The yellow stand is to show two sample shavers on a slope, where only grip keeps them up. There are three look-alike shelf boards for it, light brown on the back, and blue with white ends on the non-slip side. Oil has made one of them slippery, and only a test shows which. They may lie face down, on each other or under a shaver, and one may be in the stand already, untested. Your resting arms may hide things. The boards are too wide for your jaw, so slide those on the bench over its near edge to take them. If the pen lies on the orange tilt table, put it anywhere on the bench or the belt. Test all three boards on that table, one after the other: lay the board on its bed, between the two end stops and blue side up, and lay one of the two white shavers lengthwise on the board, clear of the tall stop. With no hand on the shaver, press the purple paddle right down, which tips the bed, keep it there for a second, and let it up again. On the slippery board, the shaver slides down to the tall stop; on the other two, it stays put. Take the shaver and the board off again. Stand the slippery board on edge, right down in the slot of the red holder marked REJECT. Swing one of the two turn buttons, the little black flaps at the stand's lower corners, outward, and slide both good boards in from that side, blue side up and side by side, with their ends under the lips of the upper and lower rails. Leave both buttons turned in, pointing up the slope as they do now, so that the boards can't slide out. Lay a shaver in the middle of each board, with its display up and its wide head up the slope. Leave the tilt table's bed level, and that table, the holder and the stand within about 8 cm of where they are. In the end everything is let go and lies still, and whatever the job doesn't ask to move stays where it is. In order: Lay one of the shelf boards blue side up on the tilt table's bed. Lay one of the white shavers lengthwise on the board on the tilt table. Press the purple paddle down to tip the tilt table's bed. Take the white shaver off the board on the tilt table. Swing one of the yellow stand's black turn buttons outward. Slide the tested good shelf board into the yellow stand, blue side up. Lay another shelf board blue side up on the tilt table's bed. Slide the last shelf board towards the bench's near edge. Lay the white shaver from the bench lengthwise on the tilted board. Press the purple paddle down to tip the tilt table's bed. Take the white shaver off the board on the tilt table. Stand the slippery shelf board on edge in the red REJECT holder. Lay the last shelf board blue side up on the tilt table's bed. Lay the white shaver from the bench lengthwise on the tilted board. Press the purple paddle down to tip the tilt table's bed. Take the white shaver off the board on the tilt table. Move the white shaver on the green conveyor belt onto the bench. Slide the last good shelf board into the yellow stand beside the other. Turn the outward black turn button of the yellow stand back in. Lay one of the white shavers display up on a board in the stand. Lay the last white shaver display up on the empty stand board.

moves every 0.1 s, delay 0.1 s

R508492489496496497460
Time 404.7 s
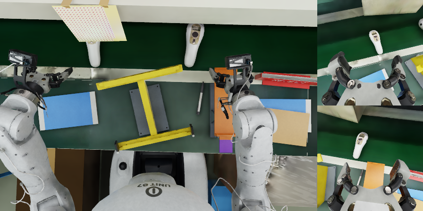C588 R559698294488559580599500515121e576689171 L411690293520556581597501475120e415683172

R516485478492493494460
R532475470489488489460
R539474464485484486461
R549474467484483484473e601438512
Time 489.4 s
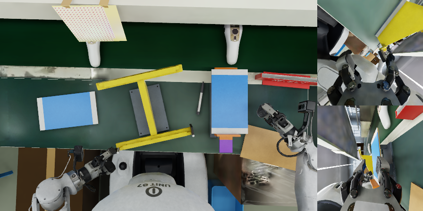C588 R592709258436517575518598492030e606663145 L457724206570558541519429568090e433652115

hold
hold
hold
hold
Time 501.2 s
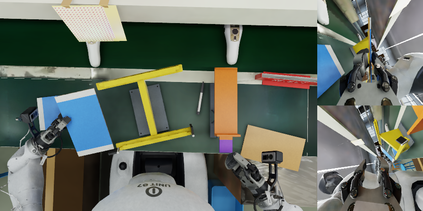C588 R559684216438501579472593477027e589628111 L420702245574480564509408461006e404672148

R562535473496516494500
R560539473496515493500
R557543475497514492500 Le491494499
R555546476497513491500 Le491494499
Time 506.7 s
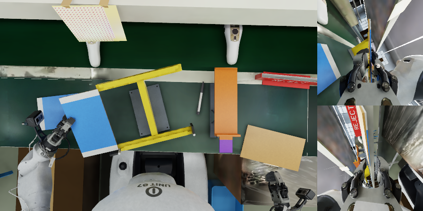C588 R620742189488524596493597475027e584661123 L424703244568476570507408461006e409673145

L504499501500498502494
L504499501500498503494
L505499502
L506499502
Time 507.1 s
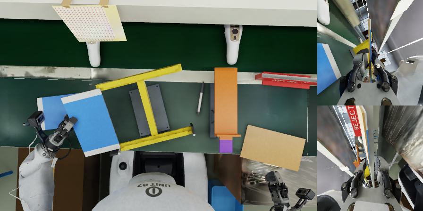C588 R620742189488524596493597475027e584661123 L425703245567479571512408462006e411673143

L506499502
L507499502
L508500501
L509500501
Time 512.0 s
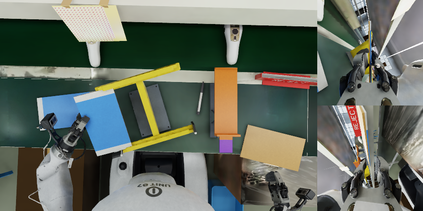C588 R620742189488524596493597475027e584661123 L436703246560477577512408462006e428676140

L504499502e506503503
L502499501
hold
hold
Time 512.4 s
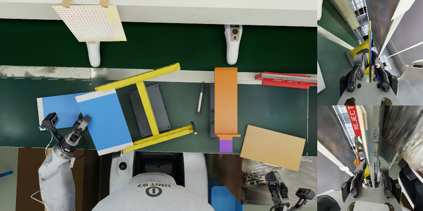C588 R620742189488524596493597475027e584661123 L438703246560476577512408462006e430677140

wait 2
L499500499
L499500499500499499494
L498500498
L498500499
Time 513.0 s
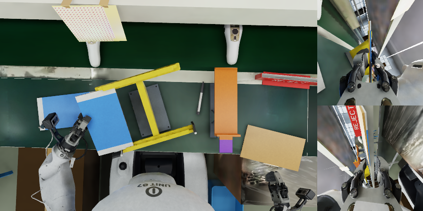C588 R620742189488524596493597475027e584661123 L438703246559475577511408462006e430677140

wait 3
L498500499500498500494
L498501498
L498500498501498500494
L498501498
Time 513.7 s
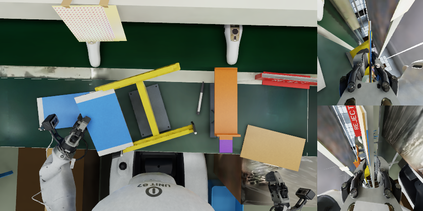C588 R620742189488524596493597475027e584661123 L437703246558475578512408462006e431677140

L499501499
Le505501500
hold
hold
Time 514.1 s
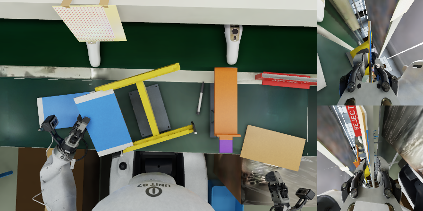C588 R620742189488524596493597475027e584661123 L437703245557474578512408462006e432677140

hold
hold
L502500501500499501494
L504501501
L506501501
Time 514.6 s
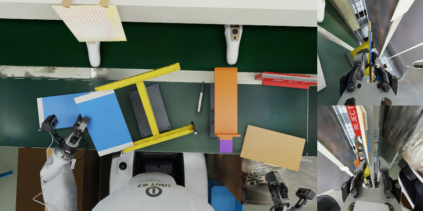C588 R620742189488524596493597475027e584661123 L437703246557475578513409462006e433677140

L507501501
L505500501
L505500501
L506501502
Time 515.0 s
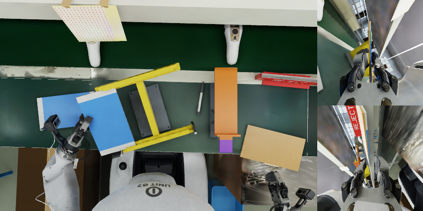C588 R620742189488524596493597475027e584661123 L439703246556475579513409462006e435677140

L506501501
L506501501
L507501501
L507501501
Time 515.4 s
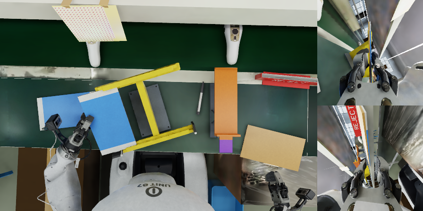C588 R620742189488524596493597475027e584661123 L440703247556474579513409461006e436677140

L506502500
L500500500500500500494
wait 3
L500500499
L500500498500499499494
L499500498
L498500498
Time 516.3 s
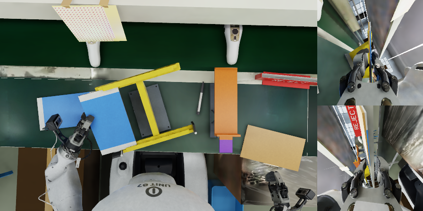C588 R620742189488524596493597475027e584661123 L440703247555474580513409461006e437677140

L498500498
L499500499e505500500
Le505500500
hold
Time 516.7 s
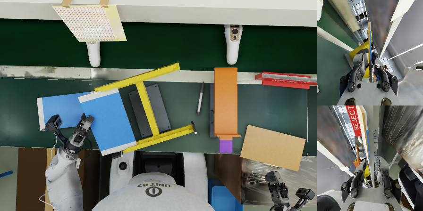C588 R620742189488524596493597475027e584661123 L440703246555474580513409461006e438677140

hold
hold
L498500499500498499494
L498500499
L498501498
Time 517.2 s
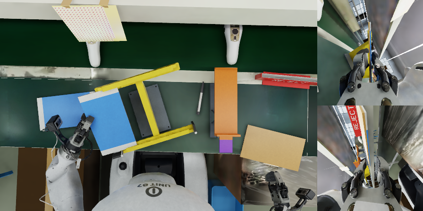C588 R620742189488524596493597475027e584661123 L440703246554474580512409461006e438677140

L497501498500498500494
L498500499
hold
hold
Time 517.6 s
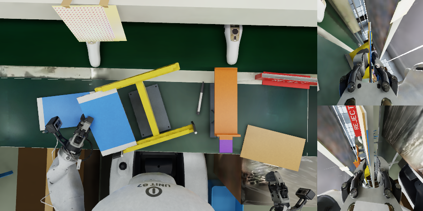C588 R620742189488524596493597475027e584661123 L440703246552473581513408462006e439677140

hold
L502500500
L504500500
L506500501
L507500502
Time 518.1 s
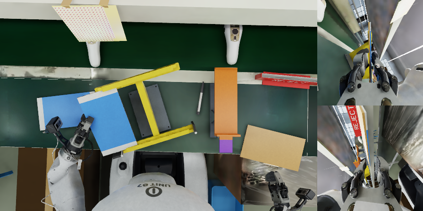C588 R620742189488524596493597475027e584661123 L440703246552474581513408462006e440677140

L505500502
L506500502
L507500502
L506499502
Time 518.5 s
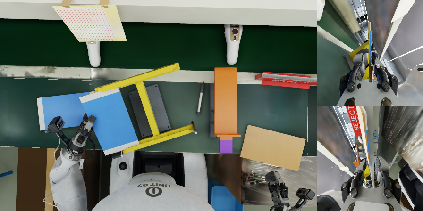C588 R620742189488524596493597475027e584661123 L442703247552474582513408462006e442677140

L505499502
L506499502
L506500502
L503499501
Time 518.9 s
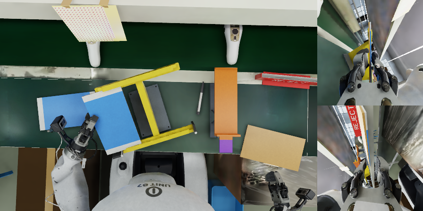C588 R620742189488524596493597475027e584661123 L444703247552474581513408462006e443677140

hold
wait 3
L503500501
L505500502
L506500502
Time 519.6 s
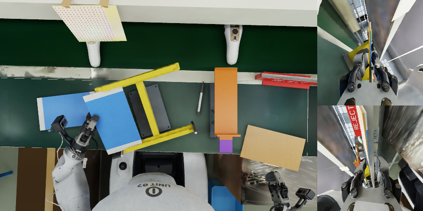C588 R620742189488524596493597475027e584661123 L445703247552474581513408462006e444677140

L506500502
L506499503
L507499503
L507499502
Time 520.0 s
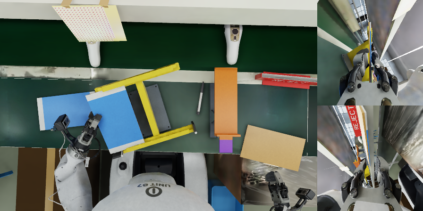C588 R620742189488524596493597475027e584661123 L447703248552474581513408462006e446677141

L507500502
L507500503e499499499
L507499503e498499498
L507500501
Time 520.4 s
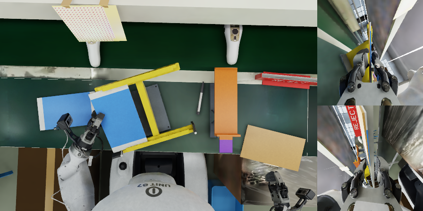C588 R620742189488524596493597475027e584661123 L450703249551473582513408462006e447677141

L507500501
L507500502
L507500502
L507500502
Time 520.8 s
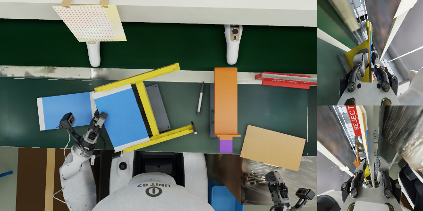C588 R620742189488524596493597475027e584661123 L452703250552474581513408462006e448677141

L507499502e497499498
L507499502e495499497
L508500501
L508500502
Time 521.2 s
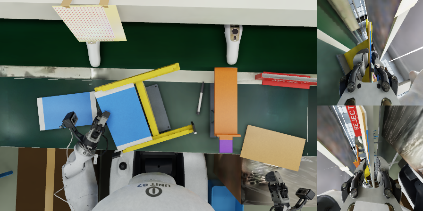C588 R620742189488524596493597475027e584661123 L455703251552473581513408462006e448676141

L507500502
L507500502
L507500502e494500497
L507499502e492500496
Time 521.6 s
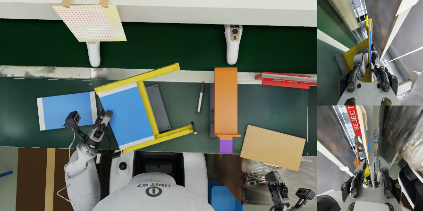C588 R620742189488524596493597475027e584661123 L457703252551473582513408462006e449676141

L505500500
L503500500
L502500499
hold
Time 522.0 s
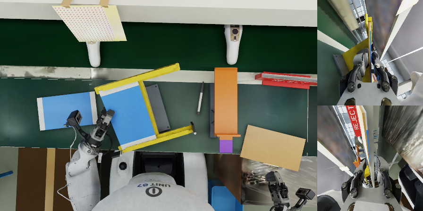C588 R620742189488524596493597475027e584661123 L459703252551473582513408462006e448676140

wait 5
L503501501
L504501502
L506500503
L507500503e495500499
L507501503e492500498
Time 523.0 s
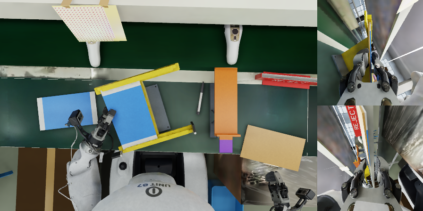C588 R620742189488524596493597475027e584661123 L460703253552473581513409462006e448676141

L505501501
L506500502
L505500502
L506500502
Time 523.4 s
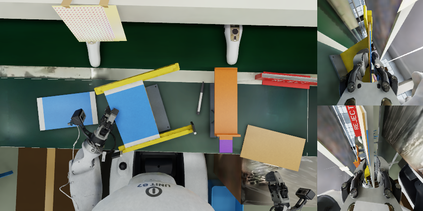C588 R620742189488524596493597475027e584661123 L462703253552473581513409462006e447676140

L507501503e494501499
L500500500
L500500500500500500494
hold
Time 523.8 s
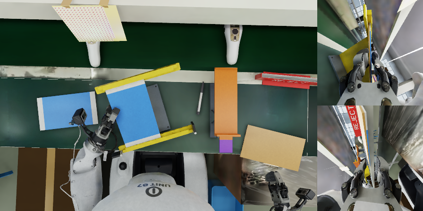C588 R620742189488524596493597475027e584661123 L463702254552473581513409461006e445676140

hold
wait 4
L498500501
L497500501500499499494
L497500500
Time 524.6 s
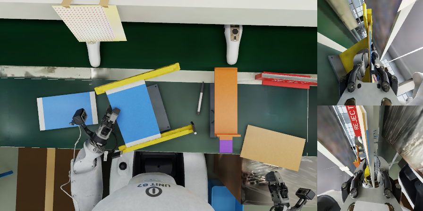C588 R620742189488524596493597475027e584661123 L464702254551473581513409461006e446676140

L498500500
L498500500
L498500500
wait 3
L500500501
L502500502500499499494
L505500502
L507500503
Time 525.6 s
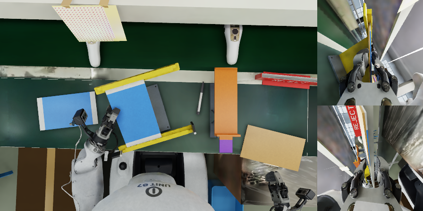C588 R620742189488524596493597475027e584661123 L464703254550472582513409461006e446676140

L500500500
L500500500
hold
hold
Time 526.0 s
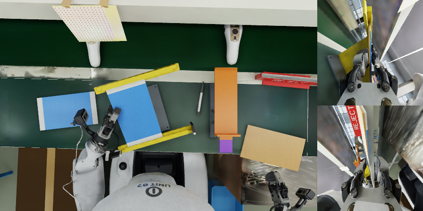C588 R620742189488524596493597475027e584661123 L464703254550472582513409461006e447676140

hold
hold
L500500501
hold
Le492501499
Le492501499
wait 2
